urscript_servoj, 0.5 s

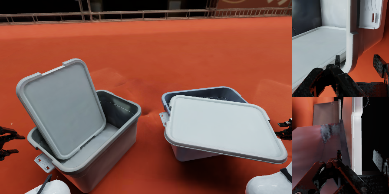R joints -38 37 -21 -96 50 45 -67, 371 -602 279, -2 100 1, 1 -1 100, 58. L joints 35 -46 26 -161 -29 116 10, 277 573 306, 57 -39 -72, -59 41 -69, 59. Camera -175 43 885, 80 -1 -59, -1 -100 0
servoj([-0.6707, 0.6444, -0.3632, -1.6799, 0.8664, 0.7902, -1.1687]) # right
rq_move(87) # right
servoj([0.6148, -0.8009, 0.4550, -2.8099, -0.5127, 2.0309, 0.1816]) # left
rq_move(85) # left

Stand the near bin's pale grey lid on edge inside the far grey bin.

servoj([-0.6033, 0.5190, -0.3578, -1.8769, 0.8675, 0.8947, -1.1778]) # right
rq_move(202) # right
rq_move(87) # left
